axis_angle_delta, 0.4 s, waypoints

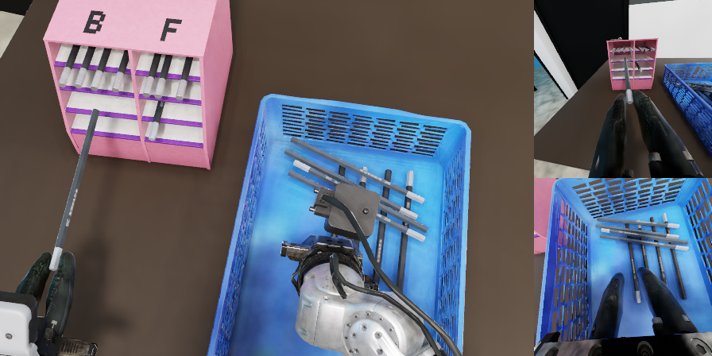R 347 15 54, 62 12 -77, 15 -99 -3, 19. L 218 252 137, 97 19 -17, 19 -98 2, 7. Camera 77 0 730, 43 14 -89, 30 -95 0

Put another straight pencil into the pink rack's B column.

right position: 0.4 -0.6 0.0; rotation: -0.15 -0.09 -0.98 1.4
left position: -0.2 0.2 0.0; rotation: 0.92 0.24 -0.30 0.9; gripper: 0.0
